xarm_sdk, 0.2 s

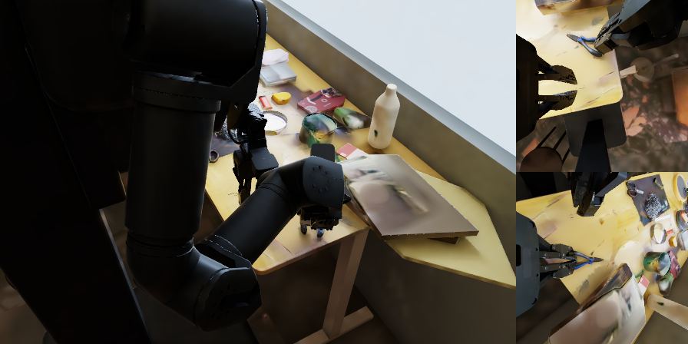R 290 -108 26, 25 43 -87, 86 -51 0, 0. L 181 -21 35, -3 -18 -98, -98 19 -1, 16. Camera -119 -624 783, 33 66 -68, 89 -45 0
right.set_servo_cartesian([289.5, -107.7, 25.6, -179.7, -29.9, 59.2])
right.set_gripper_position(0)
left.set_servo_cartesian([181.1, -21.2, 35.2, -179.6, -10.2, -100.7])
left.set_gripper_position(145)

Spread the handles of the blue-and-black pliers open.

right.set_servo_cartesian([290.5, -108.1, 24.2, -179.8, -29.9, 59.1])
left.set_servo_cartesian([181.4, -21.3, 35.2, -179.6, -10.2, -100.8])
left.set_gripper_position(135)
